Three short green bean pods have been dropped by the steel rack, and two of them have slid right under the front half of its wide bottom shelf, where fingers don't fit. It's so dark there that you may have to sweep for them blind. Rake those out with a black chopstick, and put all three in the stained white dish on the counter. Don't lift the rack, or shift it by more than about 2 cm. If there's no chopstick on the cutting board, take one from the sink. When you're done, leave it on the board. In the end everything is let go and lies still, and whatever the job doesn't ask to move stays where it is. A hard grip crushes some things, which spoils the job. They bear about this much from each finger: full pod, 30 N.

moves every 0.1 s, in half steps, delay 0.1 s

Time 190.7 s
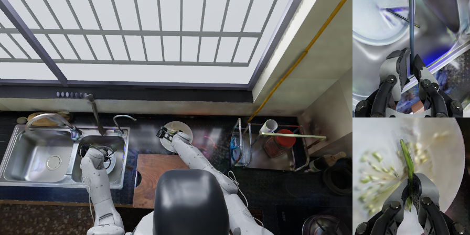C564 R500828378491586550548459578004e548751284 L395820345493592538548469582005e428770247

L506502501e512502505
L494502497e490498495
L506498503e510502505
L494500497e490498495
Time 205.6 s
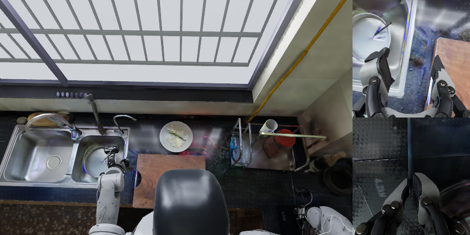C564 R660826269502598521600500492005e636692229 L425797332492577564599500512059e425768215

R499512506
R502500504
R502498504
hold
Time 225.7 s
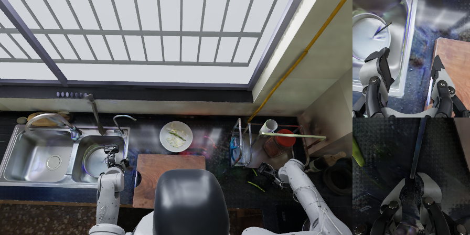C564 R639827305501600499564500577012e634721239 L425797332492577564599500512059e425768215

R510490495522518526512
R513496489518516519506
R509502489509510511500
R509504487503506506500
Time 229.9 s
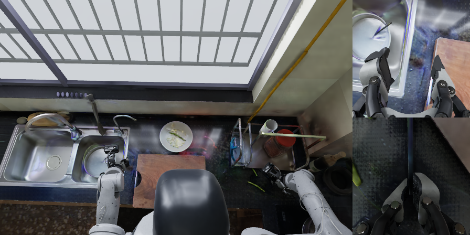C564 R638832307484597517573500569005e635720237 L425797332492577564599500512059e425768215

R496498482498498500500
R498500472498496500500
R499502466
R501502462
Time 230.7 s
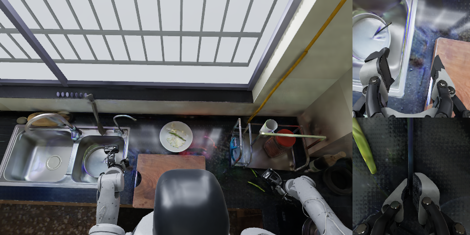C564 R636832299483597517572500570005e636715233 L425797332492577564599500512059e425768215

R503500466498502498500
R505502469
R504502482
R503502490
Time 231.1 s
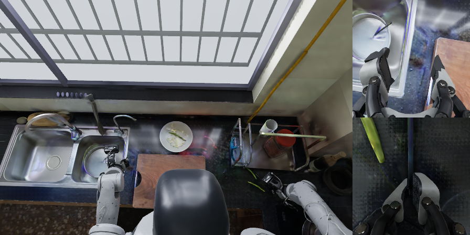C564 R637832294484597517572500569005e637712231 L425797332492577564599500512059e425768215

R502500496
R502500496
R502500496
R502500496
R502500496
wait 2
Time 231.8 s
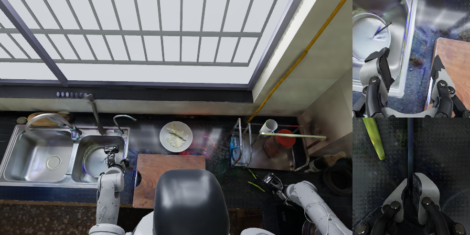C564 R637832293484597516573500569005e637711231 L425797332492577564599500512059e425768215

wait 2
R515498485
R531496469
R541486458
R537474459500500498500
R499448466500496500500
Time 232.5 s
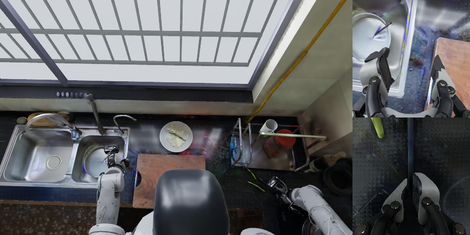C564 R642830288484597517572500569005e637707229 L425797332492577564599500512059e425768215

R465430471500494502500
R418444483
R387464492502498500500
R361474496500494502500
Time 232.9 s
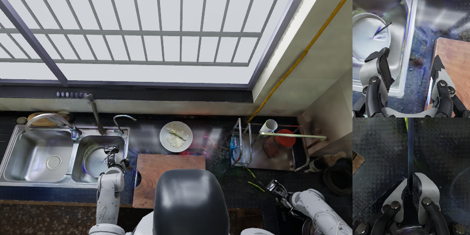C564 R632820283483597517571500571005e636696225 L425797332492577564599500512059e425768215

R361476500
R362480510
R361484516500496502500e506528522
R355490523e509554531
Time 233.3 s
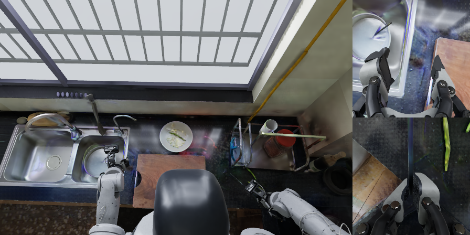C564 R605816283484597516569499572005e636696225 L425797332492577564599500512059e425768215

R353496521
R351498523499498506500
R350496529499498506500
R350494533
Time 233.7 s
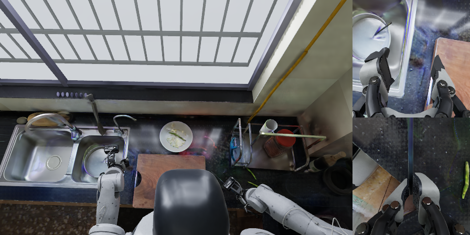C564 R579816286485598514569501572005e636712232 L425797332492577564599500512059e425768215

R346492534501498506500
R348492531499498506500
R346494534499498506500e414638570
R356500531e404618571
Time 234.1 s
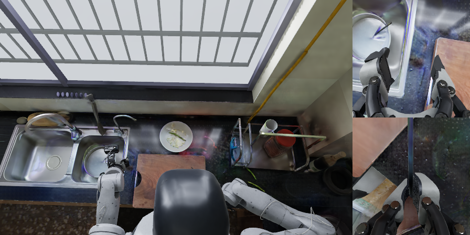C564 R552815292485598512569501573005e627737244 L425797332492577564599500512059e425768215

R360502526499498506500
R405526518
R445546513
R480548504
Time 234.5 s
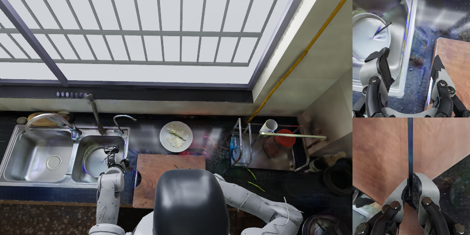C564 R530818296482598512568503573005e612754255 L425797332492577564599500512059e425768215

R492536497e495498514
R498518500e501490516
R505504506
R505500506
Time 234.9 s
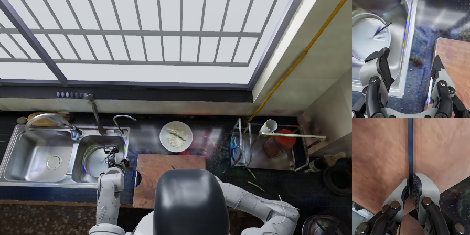C564 R528824296482598511568504574005e610755256 L425797332492577564599500512059e425768215

hold
hold
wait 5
R500500500500500500516
R500500500500500500516
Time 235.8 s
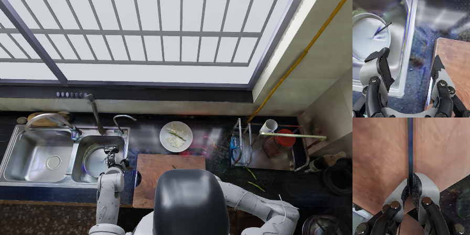C564 R528824296482598511568504573007e610754257 L425797332492577564599500512059e425768215

R506460499500500500511
R514422501
R561436505504496502500e561438491
R609472505504494502500e588414454
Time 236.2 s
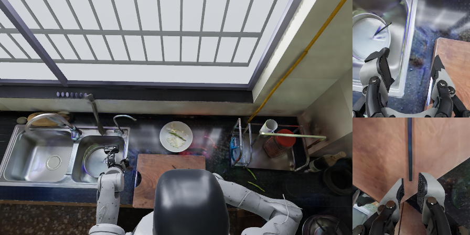C564 R531816296482598511567505574019e614750256 L425797332492577564599500512059e425768215

R647496501504496498500
R648502499504496498500
R650508493502496496500
R650506495502496496500
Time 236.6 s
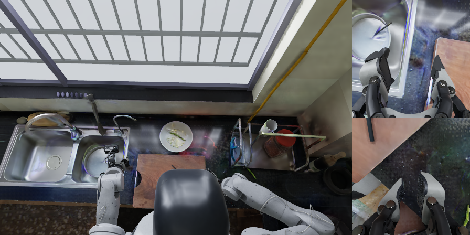C564 R556814296479597513563504577019e630732244 L425797332492577564599500512059e425768215

R652508495502496498500
R652508495502496498500
R648512495502496496500
R640514498502496496500
